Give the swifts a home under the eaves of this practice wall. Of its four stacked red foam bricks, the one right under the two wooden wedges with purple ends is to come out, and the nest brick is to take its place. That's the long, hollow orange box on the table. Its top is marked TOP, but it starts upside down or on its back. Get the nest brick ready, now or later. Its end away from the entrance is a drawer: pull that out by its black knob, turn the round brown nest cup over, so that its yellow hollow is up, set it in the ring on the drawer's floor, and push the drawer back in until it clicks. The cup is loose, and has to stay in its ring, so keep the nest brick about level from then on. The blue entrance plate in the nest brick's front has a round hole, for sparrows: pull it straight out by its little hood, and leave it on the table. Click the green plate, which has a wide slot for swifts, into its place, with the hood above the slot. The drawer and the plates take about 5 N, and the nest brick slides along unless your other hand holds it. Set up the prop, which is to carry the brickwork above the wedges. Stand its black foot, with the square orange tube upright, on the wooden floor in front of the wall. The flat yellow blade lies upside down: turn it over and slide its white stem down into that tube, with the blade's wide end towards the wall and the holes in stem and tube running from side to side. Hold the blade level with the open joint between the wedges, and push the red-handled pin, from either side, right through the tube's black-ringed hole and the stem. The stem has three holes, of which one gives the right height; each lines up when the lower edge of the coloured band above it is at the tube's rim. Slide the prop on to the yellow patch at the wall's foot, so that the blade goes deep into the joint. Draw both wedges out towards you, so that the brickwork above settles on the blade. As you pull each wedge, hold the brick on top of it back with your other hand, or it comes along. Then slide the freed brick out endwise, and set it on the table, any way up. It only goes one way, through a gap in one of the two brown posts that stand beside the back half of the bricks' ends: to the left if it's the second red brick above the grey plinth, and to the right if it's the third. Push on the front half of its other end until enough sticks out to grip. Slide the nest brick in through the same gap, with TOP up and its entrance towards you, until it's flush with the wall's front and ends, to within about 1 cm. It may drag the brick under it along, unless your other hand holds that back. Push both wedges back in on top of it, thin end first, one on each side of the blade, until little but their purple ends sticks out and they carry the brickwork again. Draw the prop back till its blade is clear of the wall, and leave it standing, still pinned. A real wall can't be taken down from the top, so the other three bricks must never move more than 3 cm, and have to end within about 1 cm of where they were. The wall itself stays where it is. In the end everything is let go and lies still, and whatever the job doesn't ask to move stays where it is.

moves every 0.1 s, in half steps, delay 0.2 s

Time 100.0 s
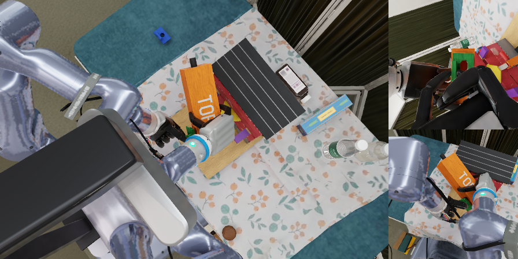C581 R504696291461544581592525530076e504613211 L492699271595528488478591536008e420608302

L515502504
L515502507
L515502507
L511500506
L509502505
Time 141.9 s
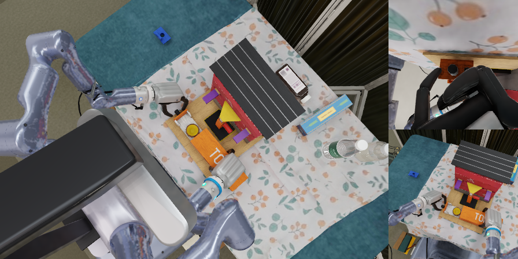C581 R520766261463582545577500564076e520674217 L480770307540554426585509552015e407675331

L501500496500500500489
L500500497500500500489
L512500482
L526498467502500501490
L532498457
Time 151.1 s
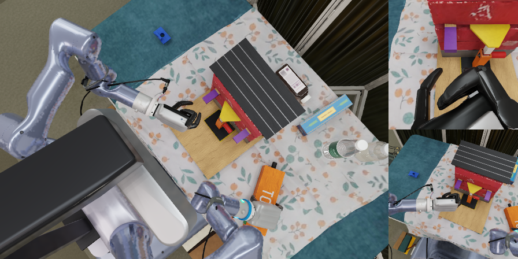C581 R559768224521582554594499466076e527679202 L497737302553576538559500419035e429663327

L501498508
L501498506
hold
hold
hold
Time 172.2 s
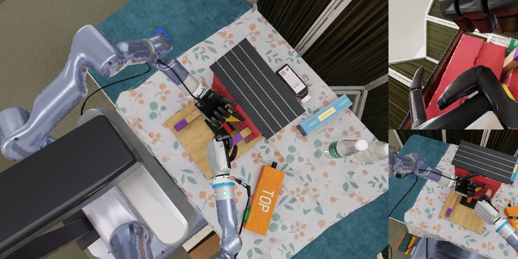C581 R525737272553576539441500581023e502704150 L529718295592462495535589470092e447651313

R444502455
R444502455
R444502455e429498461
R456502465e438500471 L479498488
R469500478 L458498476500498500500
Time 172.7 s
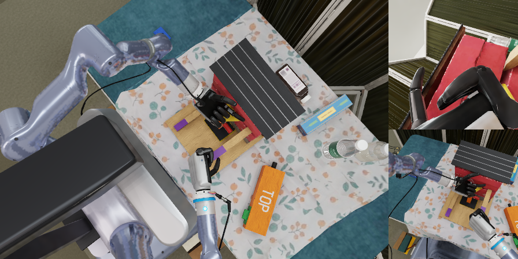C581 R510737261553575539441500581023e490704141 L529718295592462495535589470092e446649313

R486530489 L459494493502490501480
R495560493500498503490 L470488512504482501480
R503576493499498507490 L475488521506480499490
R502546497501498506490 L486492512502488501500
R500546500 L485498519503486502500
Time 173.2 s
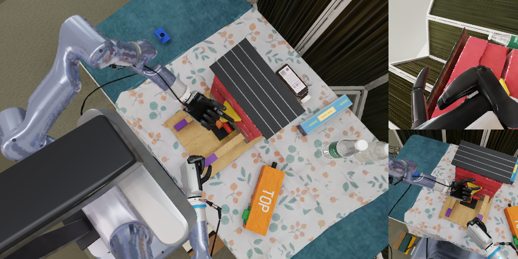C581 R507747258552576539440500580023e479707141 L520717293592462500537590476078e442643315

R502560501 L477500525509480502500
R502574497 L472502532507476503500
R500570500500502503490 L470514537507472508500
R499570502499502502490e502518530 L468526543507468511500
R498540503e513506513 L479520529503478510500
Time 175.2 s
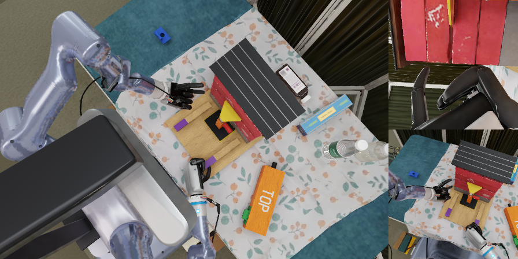C581 R508773257551577539440500580023e481714151 L502742321587495549505600501078e442638314

L498508512e505502497
Re519492492 L500508513500496503500
Re521492493 L501508508501498506500
L499508507499498504500
L500504503
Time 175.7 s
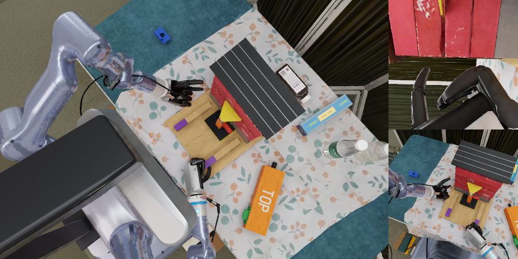C581 R508773258551577539440500580023e482713151 L502745324585499552501600500078e442639314

hold
hold
hold
hold
hold
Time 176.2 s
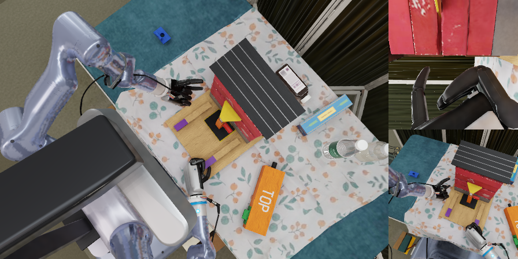C581 R508773258551577539440500580023e483713151 L502745325585500552500600500078e442639314

hold
R500500500501502498524
R500500500501502498524
R498500499500500500514
R498500499500500500505
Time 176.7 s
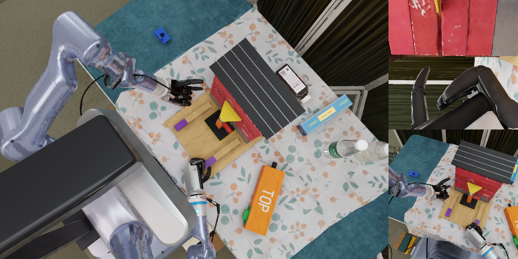C581 R508773258552576539440500580034e483713150 L502745325585500552500600500078e442639314

hold
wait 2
R500472500
R502444501
R510444500499496489540
R517462498496494479540
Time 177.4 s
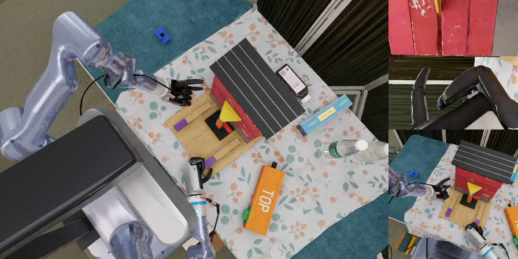C581 R507767258552576539440499580035e484711148 L502745325585500552500600500078e442639314

R524478499494490472540
R529482502493488467527
R533484503493488464513
R532484505495488465505
R532486505495488465500
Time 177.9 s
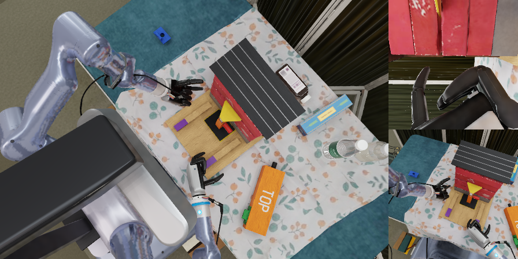C581 R513761258566563541436518575093e490707145 L502745325585500552500600500078e442639314

R533486503493488464500
R533484503494488462500
R533482503496488463500
R533484503495488465500
R533484506493486464500
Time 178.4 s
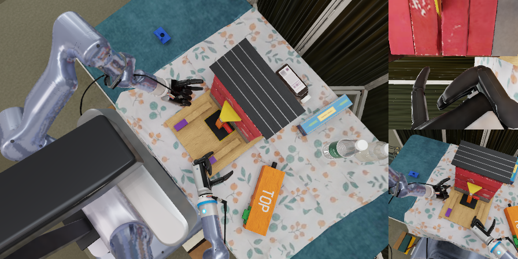C581 R520757259578542547438542566093e497704145 L502745325585500552500600500078e442639314

R533482506493486464500
R535482505494488462500
R535482505496488463500
R533482506495488465500
R535482505493486464500
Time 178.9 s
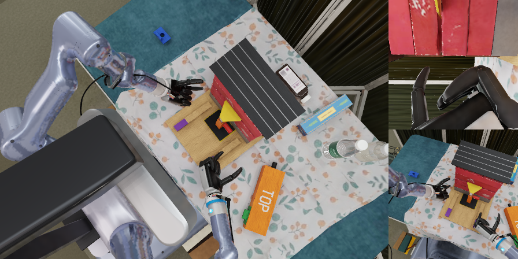C581 R528753260582519555447564557093e504699146 L502745325585500552500600500078e442639314

R535480505493486464500
R536480506493488464500
R536482506493488464500
R533480506493486464500e519486508
R533480506493486464500e519486508
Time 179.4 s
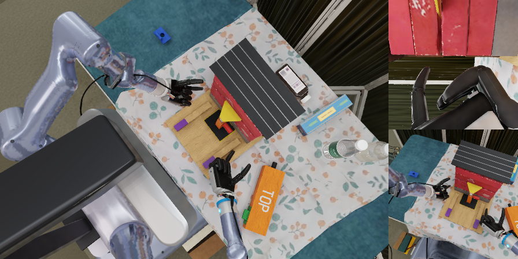C581 R536748262577497564464581547093e511694148 L502745325585500552500600500078e442639314

R534478509493488464500
R534478509492488465500
R530478511493486464500
R528478512493486464500
R530478514492488465500
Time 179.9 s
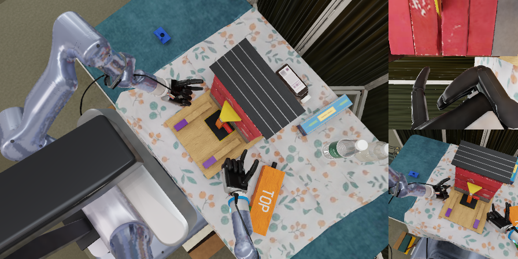C581 R544743264564479573487591538093e518688150 L502745325585500552500600500078e442639314

R529478515492488463500
R523478519492488463500
R521476522493488464500
R517474524494486462500e524466527
R515476522494486462500e509492515
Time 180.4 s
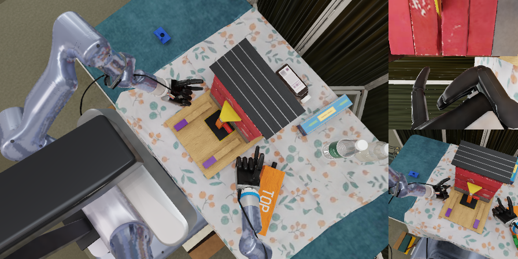C581 R550738268549467581512594531093e524681155 L502745325585500552500600500078e442639314

R507482523493486464500
R502484527495488468500
R492490529497492482500
R485494532501496493500
R478496531
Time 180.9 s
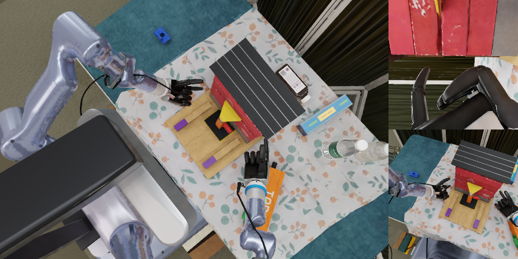C581 R552734275531460587533590529093e525683159 L502745325585500552500600500078e442639314

R480498528
R484498523
R487498520
R488496518
R493496512
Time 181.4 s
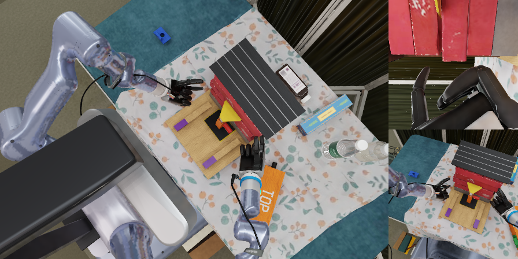C581 R548735280530460587534589530093e523688162 L502745325585500552500600500078e442639314

R494496511
R493496512
R489496514
R489496514
R495498509
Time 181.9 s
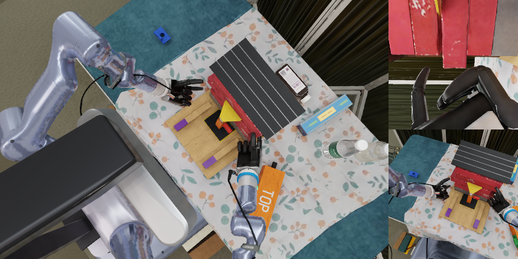C581 R546734283530460587534589530093e523690164 L502745325585500552500600500078e442639314

R499498504
hold
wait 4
R515498481 L516500512500490500500
R530498463 L531500522500482500500
R527502466 L526500513500490500500
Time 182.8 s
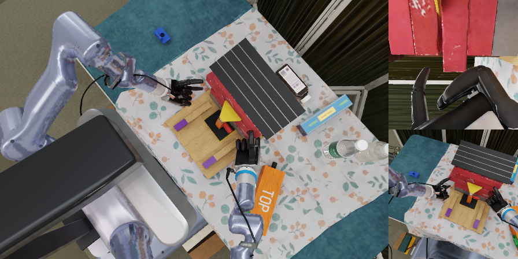C581 R545734283529459587534589531093e523690164 L502745326584500555500600500078e443639313

R522504469 L518502507499492502500
R518500471 L517504511500488503500
R525502469 L521500509500490500500
R519502477 L513502506500492500500
R509502489 L509504507
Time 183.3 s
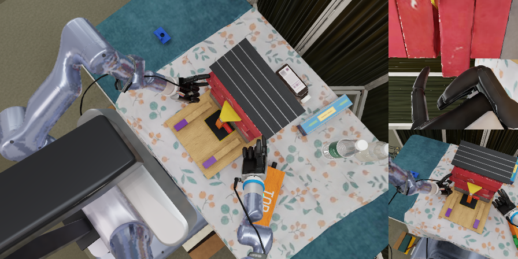C581 R551734275529459587534589531093e525683160 L509745329578500563500600500078e446639310

R502502497 L512502507
L512500510
L508502506
L508500506
L511502506
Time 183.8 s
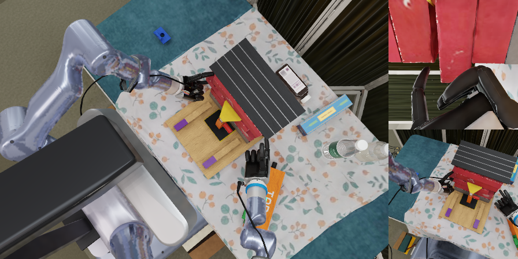C581 R552734274530459586534589530093e526681159 L511745332576500565500600500078e446640310

L511500509
L506500505500500500460
L502500501500500500460
L500500500500500500460
L500500500500500500460
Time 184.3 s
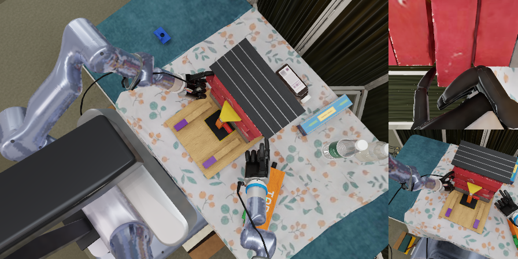C581 R552734274530459586534589530093e526681159 L513745333576500565500600500047e445641311

L500500500500500500460
L500500500500500500460
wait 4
R501506486485496493500 L493500509
R504512473471492485500 L485500519
R506514467467490481500 L480500525
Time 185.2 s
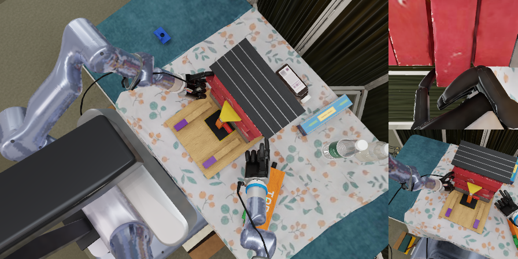C581 R552735273528463588535590527093e527679159 L513745333576500564500600500047e444641313

R506514467467490484500 L480500525
R504512470468492485500 L469500539
R502512471473492486500 L459500552
R501510480479492488500 L462500551
R505512478479494488500 L461500548
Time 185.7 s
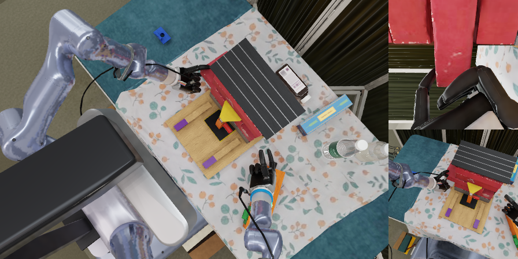C581 R554738265517485597546588505093e530669160 L506745342576500564500600500047e434643321

R502512476474492487500 L458500553e392538552
R502510478479494488500 L460500550
R502508478480494489500 L458502553497492500490
R502512476476492488500 L455502553
R505510478478494490500 L457502550497494500490e424542511
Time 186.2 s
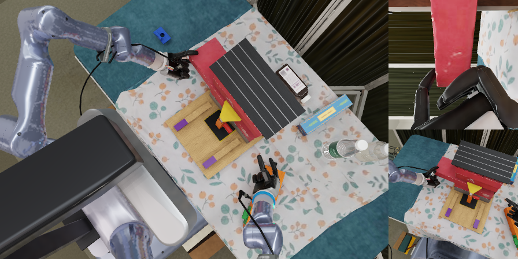C581 R554741259511503599555583492094e532662164 L497745353577499564500600501047e412650331

R501510480478492490500 L458504549497494500490
R502512476474492487500 L458504549
R502510478479494488500 L460504547
R502510478479494488500 L461504546496494499490
R503512474476492488500 L458502549
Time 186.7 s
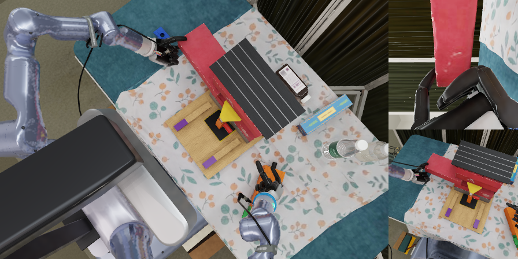C581 R555744253506522597564574479094e533657170 L486745367576499565500600501047e396659333

R503508480480492489500 L461502546
R503510477477494487500 L471504536
R504514470470492483500 L476502530
R502516468467488484500 L483486530510498510490
R503516467467488484500 L496470527521498522490
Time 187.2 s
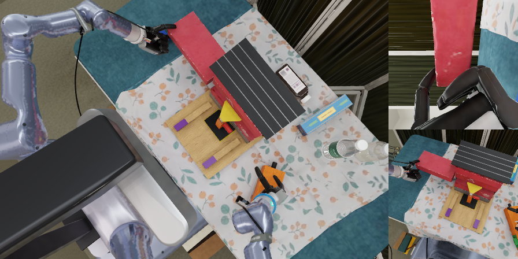C581 R556747246504542590573560469094e534655178 L478745377576500566500600501047e392661332

R505516468465490483500 L507454523530506527490
R503516467465490483500 L504454521531506525490
R504516470468490482500 L497456520531506525490
R503518467468490482500 L498456519531508525490
R503516467467490484500 L494454521531508525490
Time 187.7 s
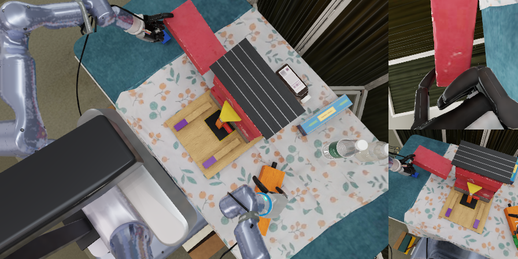C581 R558751238504567574584538461094e533656191 L475736385574501568479595521047e400647332

R505516468465490483500 L491456518531508525490
R505516468465490483500 L487458520531506525490
R502518468467488484500 L488458518532508523490
R503516467468488482500 L485460519532508523490
R503516467468490482500 L483462522532508523490
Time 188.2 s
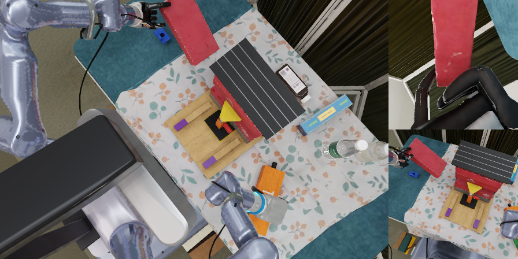C581 R559756228511586549592510462094e530662204 L472724391576498565460577549047e409635328

R501510483480494489500 L483464525532508523490
R500504497494498498500 L483466525534506522490
L483472525534506522490
L484480526532508523490
L483486527532508521490
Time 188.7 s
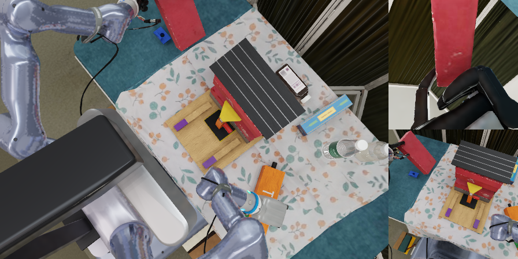C581 R559757225515591540594500465094e527666209 L467715398580494560450551571047e414633326

L483490527532506521490
L482498529531506522490e532530502
L482500532532506521490e530536504
L483504530532508521490
L483512527531508519490
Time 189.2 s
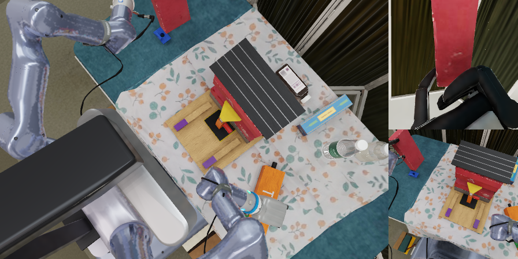C581 R559757225515591540594500465094e527666209 L462712406583492555448522582047e418639327

L483522522524506514490
L488528516515504510490
L494520508508502506490
L498516503
L500518500
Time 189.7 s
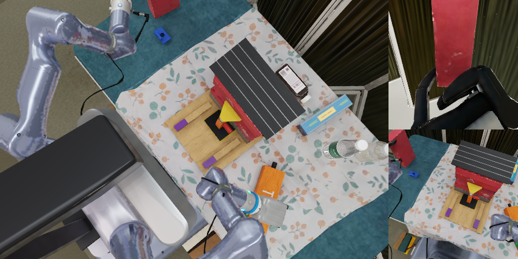C581 R559757225515591540594500465094e527666209 L459717411586491550450501587047e422650329

L498522499
L497518500
L499510502e511508496
L500512500e514508496
L502514497
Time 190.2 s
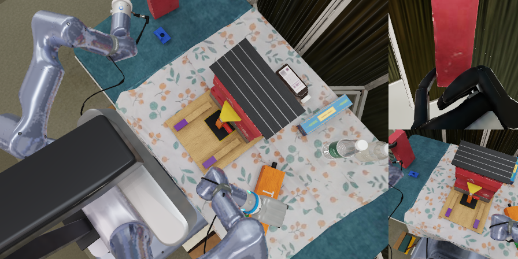C581 R559757225515591540594500465094e527666209 L459720411586491550450501587047e423654329

L501518496
L498510499
L497506500
hold
hold
